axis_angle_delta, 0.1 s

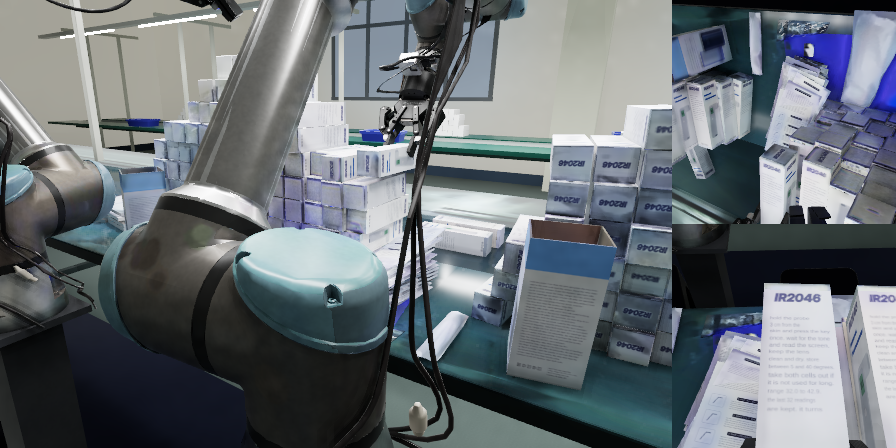R 557 -111 243, -58 2 -81, 5 100 0, 48. L 288 61 475, 42 -46 -78, 1 86 -50, 5. Camera -245 -486 347, 80 53 -29, 55 -84 0

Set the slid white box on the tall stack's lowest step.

right position: -0.2 0.2 -0.3; rotation: 0.02 -0.86 -0.51 0.3; gripper: 4.7
left gripper: 0.6
